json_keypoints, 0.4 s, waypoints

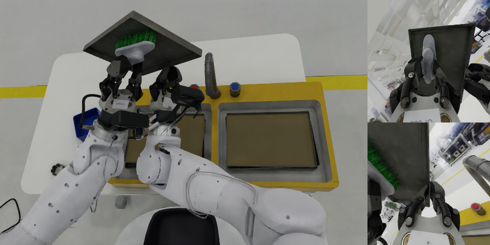R 557 -58 310, 96 -7 28, 17 -66 -73, 3. L 506 -2 406, 71 -44 55, 19 -64 -75, 22. Camera 145 -211 867, 42 17 -89, 4 -98 -17
{"right": {"points": [441.9, -49.5, 276.1, 554.8, -50.2, 318.2, 558.7, -65.2, 301.5]}, "left": {"points": [420.9, 50.9, 339.9, 509.6, -15.6, 390.5, 501.7, 11.5, 422.2]}}

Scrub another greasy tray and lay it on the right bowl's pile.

{"right": {"points": [441.7, -49.2, 275.7, 554.9, -50.6, 316.8, 558.3, -63.8, 302.1]}, "left": {"points": [422.4, 57.3, 334.0, 508.3, -1.9, 394.0, 504.6, 11.1, 408.8]}}
